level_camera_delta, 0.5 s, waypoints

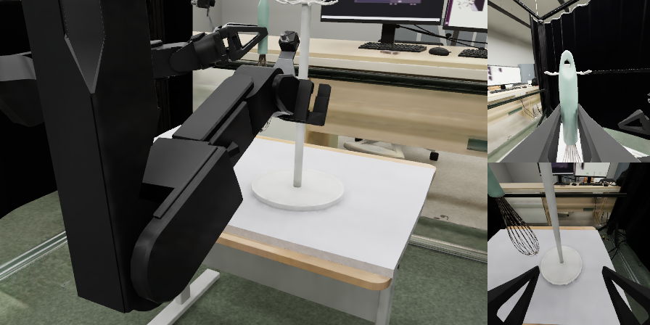R 96 199 781, 43 39 82, 88 0 -47, 99. L 35 82 924, 95 -31 -3, -2 3 -100, 23. Camera 431, 0 37 93, 100 0 0

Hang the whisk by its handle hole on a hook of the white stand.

L508502501500499500477
